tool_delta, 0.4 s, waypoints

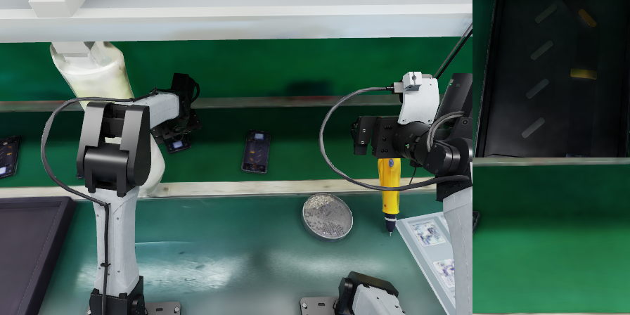R 275 372 363, -3 56 83, 100 1 3, 98. L -197 632 602, -27 86 44, 87 2 49, 98. Camera 677, 0 79 62, 100 0 0

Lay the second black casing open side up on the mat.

R500500500 L474497542500503500501
